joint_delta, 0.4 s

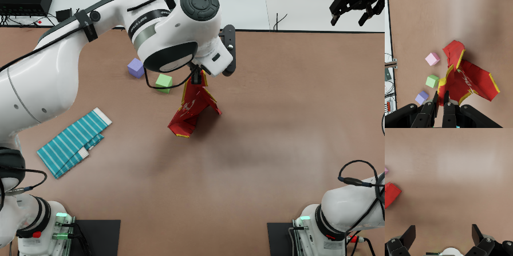R joints 2 3 -2 -79 3 78 -2, 539 -510 498, -8 4 -100, 5 -100 -4, 89. L joints -73 14 11 -75 14 98 26, 370 -34 471, 30 -1 -95, -95 0 -30, 12. Camera -147 -15 1145, 44 -1 -90, 1 -100 2

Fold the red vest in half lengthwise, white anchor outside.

L454482472393534558390488
